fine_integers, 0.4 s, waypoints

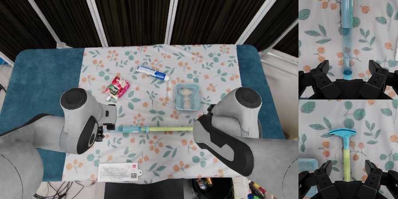R 425 -281 99, 0 -1 -100, -100 -3 0, 66. L 408 186 98, 0 -1 -100, -100 -4 0, 79. Camera 232 -9 867, 37 -1 -93, 2 -100 2
42482,-28119,9851,22516,-21875,115,6623,40781,18560,9784,22663,-21694,120,7868

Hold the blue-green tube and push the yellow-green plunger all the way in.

42972,-28448,7793,22547,-21842,-22,6615,41233,18234,7773,22697,-21695,-54,7863
